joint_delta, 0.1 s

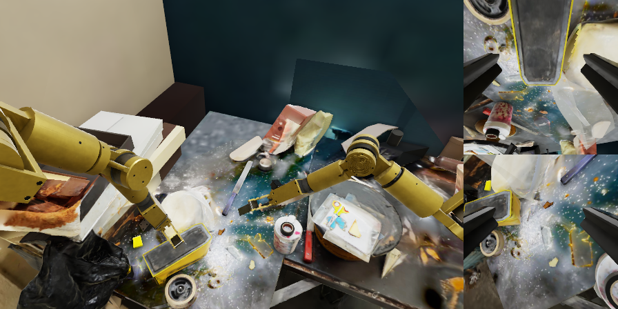R joints -24 64 39 -82 71 74 31, 497 -19 178, 20 61 -76, 52 -73 -45, 91. L joints -66 109 -113 115 -20 22 -155, 418 206 154, 17 -21 -96, 80 60 1, 89. Camera -28 28 879, 75 2 -66, 3 -100 0

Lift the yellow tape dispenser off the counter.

R500500500500500500500501 L520500503502501482504502
